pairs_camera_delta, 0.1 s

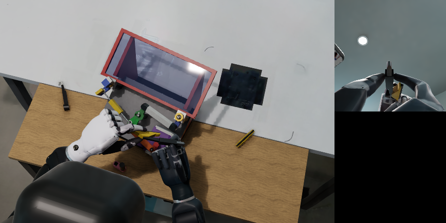R 12 72 1111, -22 -61 -76, -5 -77 63, 11, tips 1 93 167, 1 129 179, -12 97 120, -32 101 120, -51 103 119. L -60 55 1103, 93 -5 37, 26 -62 -74, 31, tips -13 107 156, -14 161 161, 5 116 106, 20 117 104, 41 119 105. Camera 1315, 0 -41 -91

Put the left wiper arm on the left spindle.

R: position x=+0 y=+0 z=+0 grip=-11 thumb thumb_x=+0 thumb_y=+0 thumb_z=+0 index index_x=+0 index_y=+0 index_z=+0 | L: position x=+4 y=-1 z=+4 rotation rx=+0.3 ry=+0.4 rz=+0.4 grip=-3 thumb thumb_x=+0 thumb_y=+0 thumb_z=+0 index index_x=+0 index_y=+0 index_z=+0 middle middle_x=+0 middle_y=+0 middle_z=+0
